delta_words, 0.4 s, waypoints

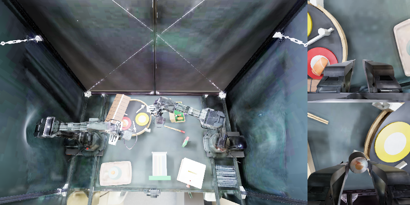R 7 1082 411, -15 99 0, -98 -15 -10, 29. L -225 1065 238, 17 98 -3, -26 1 -96, 13. Camera 1245, 0 91 42, 100 0 0

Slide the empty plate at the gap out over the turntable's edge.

R right 56 up 3 away 47 cw 1 close 7 L right 23 down 3 away 65 tipleft 4 close 1
